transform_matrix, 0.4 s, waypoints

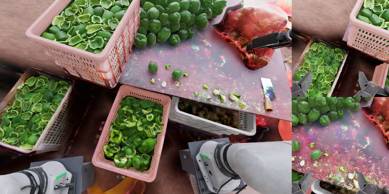R 351 -446 397, 49 -3 -87, -2 -100 2, 89. L 346 442 399, 48 1 -88, 1 -100 -1, 89. Camera 87 -8 702, 36 -10 -93, -12 -99 6
right matrix: 0.874 -0.016 0.485 0.351 -0.002 -1.000 -0.030 -0.446 0.486 0.025 -0.874 0.397; gripper: 0.089
left matrix: 0.877 0.010 0.480 0.346 0.006 -1.000 0.011 0.442 0.480 -0.007 -0.877 0.399; gripper: 0.089

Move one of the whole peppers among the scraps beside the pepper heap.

right matrix: 0.900 0.013 0.436 0.373 0.022 -1.000 -0.015 -0.413 0.436 0.023 -0.900 0.363
